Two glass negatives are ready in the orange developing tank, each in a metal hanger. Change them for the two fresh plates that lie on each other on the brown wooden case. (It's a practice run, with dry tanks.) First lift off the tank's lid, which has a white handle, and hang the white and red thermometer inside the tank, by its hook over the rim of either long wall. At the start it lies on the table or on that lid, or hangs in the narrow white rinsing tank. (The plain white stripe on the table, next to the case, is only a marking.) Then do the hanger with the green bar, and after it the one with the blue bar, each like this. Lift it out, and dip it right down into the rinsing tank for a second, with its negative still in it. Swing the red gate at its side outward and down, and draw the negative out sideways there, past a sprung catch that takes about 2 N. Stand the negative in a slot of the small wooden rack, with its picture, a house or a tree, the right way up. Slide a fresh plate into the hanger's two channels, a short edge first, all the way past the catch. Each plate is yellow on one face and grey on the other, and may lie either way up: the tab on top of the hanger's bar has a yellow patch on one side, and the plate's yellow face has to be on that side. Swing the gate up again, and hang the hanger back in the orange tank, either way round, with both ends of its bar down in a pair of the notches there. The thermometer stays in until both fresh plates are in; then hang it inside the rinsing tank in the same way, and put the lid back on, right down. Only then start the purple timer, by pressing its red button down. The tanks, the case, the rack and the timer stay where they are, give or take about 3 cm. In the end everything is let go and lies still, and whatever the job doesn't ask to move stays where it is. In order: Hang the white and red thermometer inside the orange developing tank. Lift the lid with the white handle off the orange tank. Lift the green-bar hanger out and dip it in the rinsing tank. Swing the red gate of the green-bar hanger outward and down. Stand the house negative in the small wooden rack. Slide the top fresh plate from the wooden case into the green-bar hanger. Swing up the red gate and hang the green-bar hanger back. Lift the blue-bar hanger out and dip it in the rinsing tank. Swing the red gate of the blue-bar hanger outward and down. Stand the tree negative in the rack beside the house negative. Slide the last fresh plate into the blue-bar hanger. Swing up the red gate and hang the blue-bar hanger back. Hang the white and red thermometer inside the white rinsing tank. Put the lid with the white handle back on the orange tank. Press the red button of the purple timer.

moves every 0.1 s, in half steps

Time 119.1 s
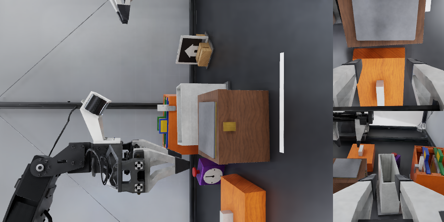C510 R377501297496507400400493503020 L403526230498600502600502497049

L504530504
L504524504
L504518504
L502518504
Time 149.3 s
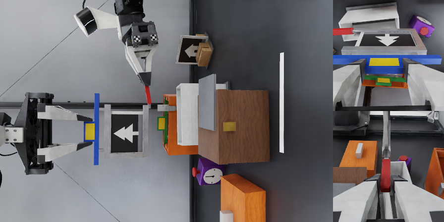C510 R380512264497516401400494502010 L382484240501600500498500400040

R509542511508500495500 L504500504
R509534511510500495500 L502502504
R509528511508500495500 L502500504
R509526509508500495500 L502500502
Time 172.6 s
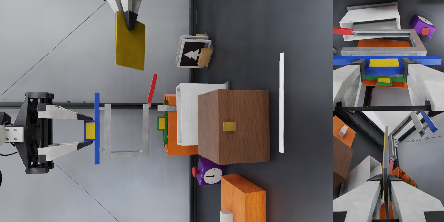C510 R393502287488508401430429503004 L382484241501600501499501400039

R470482500501500458498
R465480492499500458498
R465484486497500458498
R465488482497500458498
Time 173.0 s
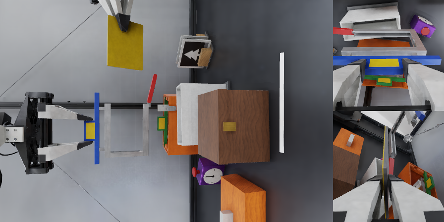C510 R389499287490510401413451503004 L382484241501600501499501400039

R465490480499500458498
R465490480499500456498
R462490479499500456498
R462492477497500456498
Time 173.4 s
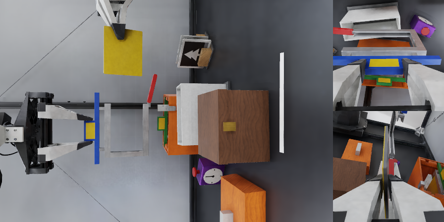C510 R384498285494513401403477503004 L382484241501600501499501400039

R472498466498500470498
R479506461499500484498
R487508461497500492498
R491506463498500494498
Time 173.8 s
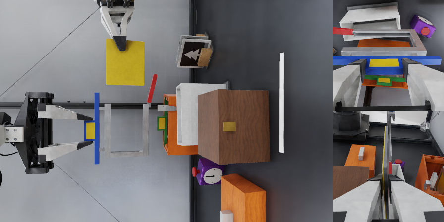C510 R382500280495513401401488504004 L382484241501600501499501400039

R492504468
R490502473498500498498
R490502475
R490504475498500498498
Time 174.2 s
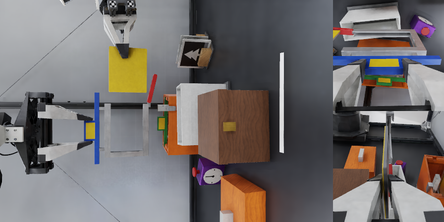C510 R381501277495513401401490504004 L382484241501600501499501400039

R492502474498500498498
R494502478
R493500484
R493498488
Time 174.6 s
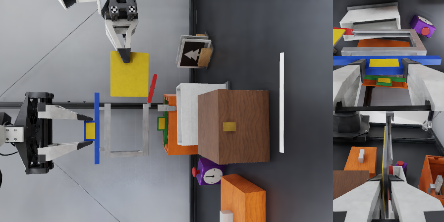C510 R381502275495513401400491504004 L382484241501600501499501400039

R493496490
R493498490
R495498490
R496496494
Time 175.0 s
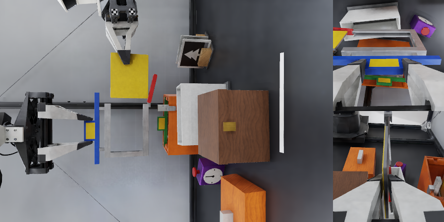C510 R381501274495513401400491504004 L382484241501600501499501400039

R498498496
hold
hold
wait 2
R498496498502498496498
